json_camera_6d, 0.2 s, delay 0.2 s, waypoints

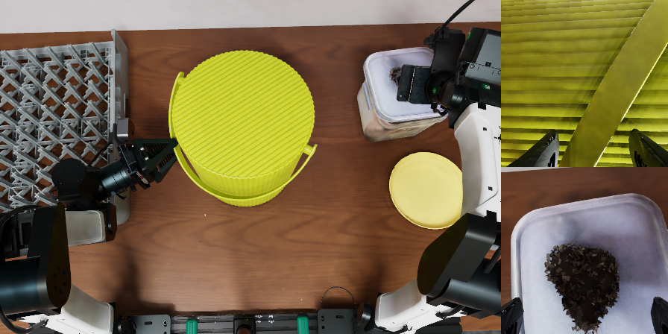R 340 -176 773, -2 -36 93, 100 3 3, 79. L -151 -36 752, 88 -45 14, -1 -32 -95, 45. Camera 885, 0 -32 -95
{"right": {"position": [0.340, -0.176, 0.773], "rotation": [0.038, -0.932, -0.361, 0.999, 0.027, 0.035], "gripper": 0.079}, "left": {"position": [-0.151, -0.036, 0.752], "rotation": [-0.475, -0.832, 0.287, -0.013, -0.320, -0.947], "gripper": 0.045}}

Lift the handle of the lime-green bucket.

{"right": {"position": [0.316, -0.162, 0.721], "rotation": [0.272, -0.863, -0.425, 0.952, 0.178, 0.248], "gripper": 0.079}, "left": {"position": [-0.147, -0.040, 0.750], "rotation": [-0.498, -0.816, 0.295, -0.015, -0.332, -0.943], "gripper": 0.045}}
